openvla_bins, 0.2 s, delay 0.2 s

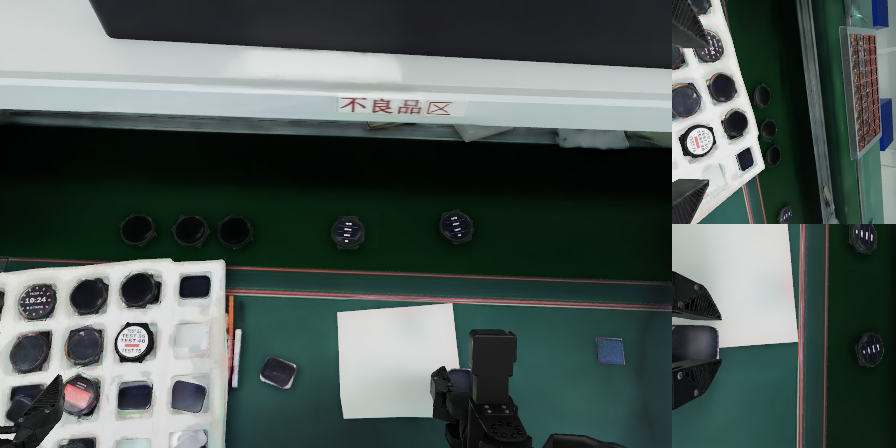R 177 214 817, 2 -13 99, 100 2 -1, 37. L -353 153 673, 25 -49 83, 96 26 -13, 108. Camera 878, 0 -38 -93

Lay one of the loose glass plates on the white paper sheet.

127 127 128 128 127 127 62 128 128 128 128 128 128 255
